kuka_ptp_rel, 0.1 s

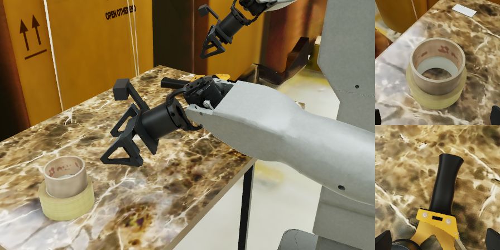R joints -35 -66 66 122 -87 -25 -41, 510 -204 162, 65 20 -73, 28 -96 -1, 75. L joints -25 19 5 -125 36 34 -36, 464 370 156, 81 32 -50, 38 -93 1, 89. Camera 53 883 569, 37 -78 -50, -90 -43 -1

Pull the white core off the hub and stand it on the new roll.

R: GRIP(76.1)
L: GRIP(89.8)
